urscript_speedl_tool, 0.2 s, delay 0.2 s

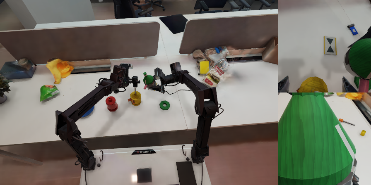R 58 743 582, -93 37 2, 1 -5 100, 68. L -58 685 568, 41 63 66, 91 -25 -32, 60. Camera 913, -2 82 57, 100 2 0

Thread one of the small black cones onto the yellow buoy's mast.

speedl(in_tool([-0.218, -0.005, -0.044, -0.58, 0.28, 0.24]), a=5) # right
rq_move(178) # right
speedl(in_tool([-0.029, -0.196, 0.159, 0.68, -0.24, -0.38]), a=5) # left
rq_move(78) # left
